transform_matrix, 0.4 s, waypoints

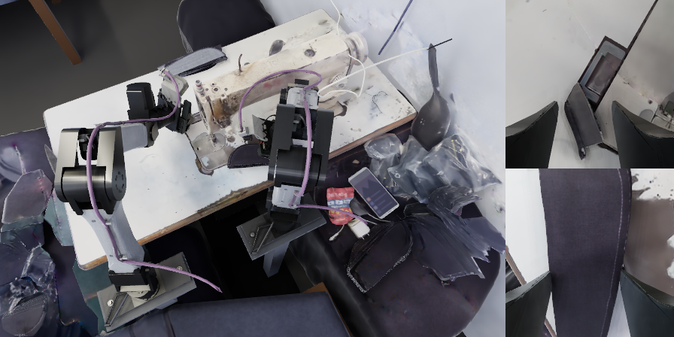R 193 -257 34, 21 45 -86, 94 -35 5, 63. L 416 -78 48, 45 -75 -49, -86 -50 -1, 50. Camera -203 -9 857, 40 -19 -90, -44 -90 -1
right matrix: 0.280 0.936 0.214 0.193 0.820 -0.349 0.454 -0.257 0.500 0.049 -0.865 0.034; gripper: 0.063
left matrix: 0.237 -0.863 0.446 0.416 -0.431 -0.505 -0.748 -0.078 0.871 -0.015 -0.492 0.048; gripper: 0.050

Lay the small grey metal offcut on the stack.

right matrix: 0.279 0.936 0.216 0.193 0.820 -0.349 0.454 -0.257 0.500 0.050 -0.865 0.034; gripper: 0.057
left matrix: 0.365 -0.730 0.578 0.416 -0.371 -0.683 -0.629 -0.069 0.854 0.015 -0.520 0.027; gripper: 0.049
